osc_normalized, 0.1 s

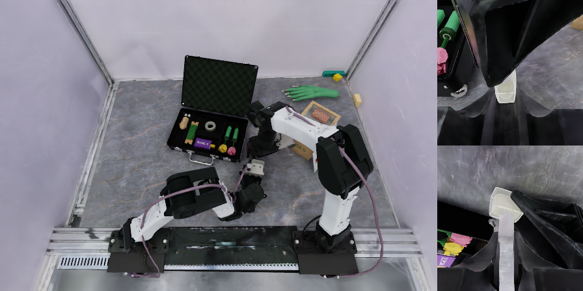R 289 -86 61, -2 0 -100, -96 -27 2, 15. L 277 -87 20, 98 -19 -10, -19 -98 -3, 21. Camera -112 15 859, 49 3 -87, 1 -100 -3

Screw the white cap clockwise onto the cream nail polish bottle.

[-0.002, -0.002, 0.000, -0.003, 0.004, -0.008, 0.39, 0.000, 0.000, 0.000, 0.000, 0.000, 0.000, 1.00]
